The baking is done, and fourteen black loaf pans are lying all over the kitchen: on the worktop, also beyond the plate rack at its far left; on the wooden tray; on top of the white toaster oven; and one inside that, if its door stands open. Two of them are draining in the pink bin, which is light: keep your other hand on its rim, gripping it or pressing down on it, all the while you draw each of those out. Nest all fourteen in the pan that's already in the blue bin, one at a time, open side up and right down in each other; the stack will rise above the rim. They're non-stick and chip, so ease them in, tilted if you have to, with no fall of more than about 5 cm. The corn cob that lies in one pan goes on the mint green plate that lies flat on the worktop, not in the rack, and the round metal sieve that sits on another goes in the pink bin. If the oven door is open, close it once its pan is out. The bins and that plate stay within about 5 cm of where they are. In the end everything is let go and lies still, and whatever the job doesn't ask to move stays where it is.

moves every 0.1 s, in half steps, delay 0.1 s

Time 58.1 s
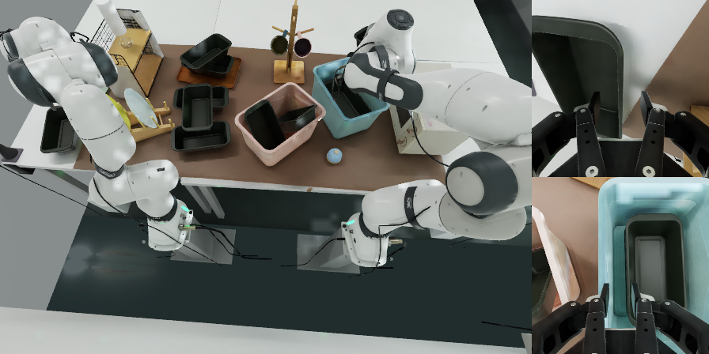C565 R572679433489594533594499535030e606596298 L287718429480590461593530521049e375614373

R402482488490506505500
R401488492490506505500
R401498494488506505505
R401502494488508505505
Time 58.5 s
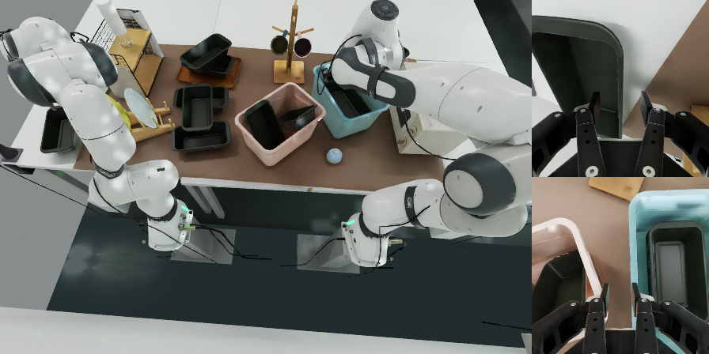C565 R556674431486594531594503533030e604595300 L287718429480590461593530521049e375614373

R399504496488508505505
R399506496488508505500
R399506494488508505500
R399506494490508505500
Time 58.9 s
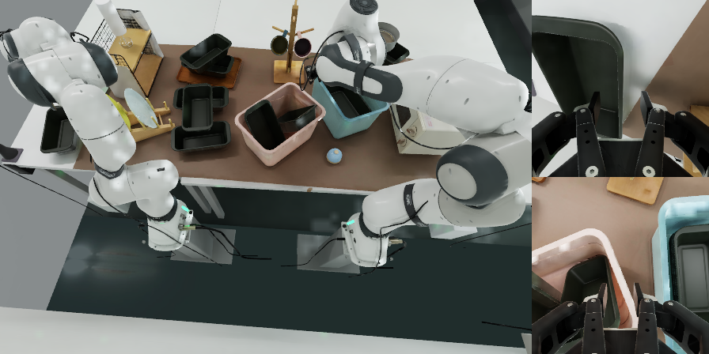C565 R541674431484595528595507531035e601595306 L287718429480590461593530521049e375614373

R399506494490506505500
R401506492490506505500
R401506492488508503500
R401506494488508503500
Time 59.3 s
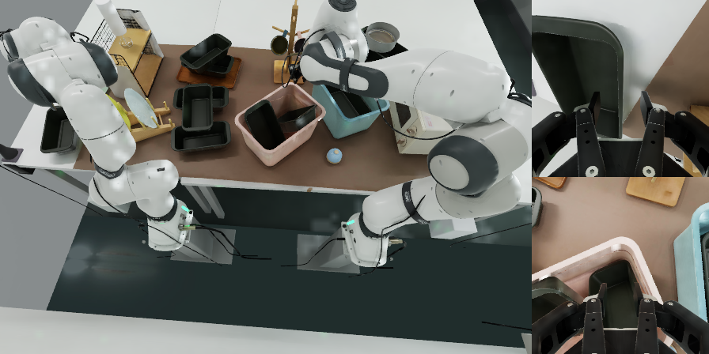C565 R527674431482595526595510528035e598595313 L287718429480590461593530521049e375614373

R399506494490508503500
R401506496490508503500
R401506496490508503505
R403506497492508503505
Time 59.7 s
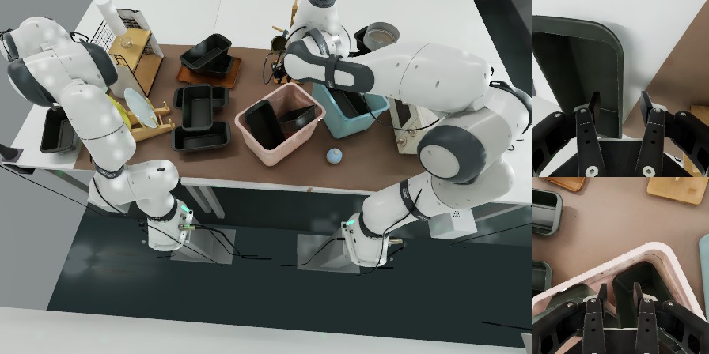C565 R513674430479595523596514525035e595595319 L287718429480590461593530521049e375614373

R403504499492506501506
R405506499494506501500
R405506499494506499500
R406506501496508498500
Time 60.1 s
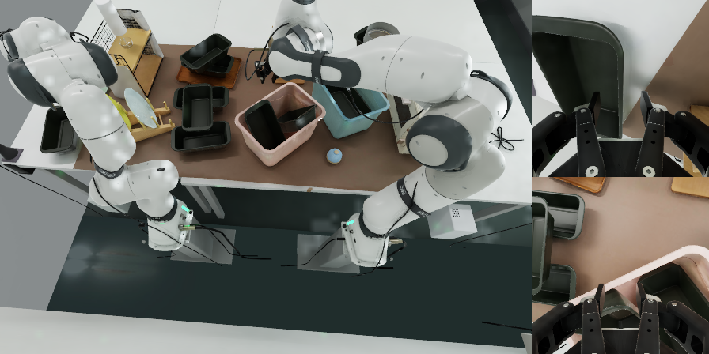C565 R496673430475595519595521522041e590597327 L287718429480590461593530521049e375614373

R408506503496508496500
R408506505498508496500
R408508507498508496500
R406510507498508496500
